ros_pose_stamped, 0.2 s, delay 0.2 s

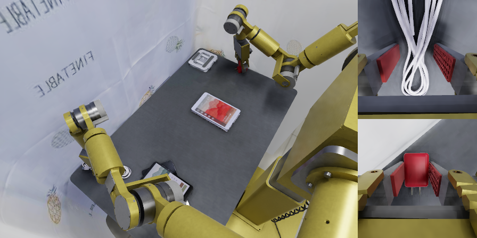R 420 -478 22, -17 -21 -96, -79 62 0, 35. L 618 348 13, 0 -1 -100, 36 -93 1, 51. Camera 187 444 876, 32 -44 -84, -82 -58 0
right_pose: {position: {x: 0.4201, y: -0.4778, z: 0.0220}, orientation: {x: 0.433, y: -0.891, z: 0.058, w: 0.124}}
right_gripper: {position: 0.0352}
left_pose: {position: {x: 0.6180, y: 0.3485, z: 0.0131}, orientation: {x: 0.983, y: 0.183, z: -0.001, w: 0.004}}
left_gripper: {position: 0.0508}

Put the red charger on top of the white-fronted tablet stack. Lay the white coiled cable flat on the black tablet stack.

right_pose: {position: {x: 0.4200, y: -0.4778, z: 0.0328}, orientation: {x: 0.434, y: -0.891, z: 0.058, w: 0.124}}
right_gripper: {position: 0.0300}
left_pose: {position: {x: 0.6173, y: 0.3482, z: 0.0242}, orientation: {x: 0.983, y: 0.183, z: 0.000, w: 0.005}}
left_gripper: {position: 0.0448}
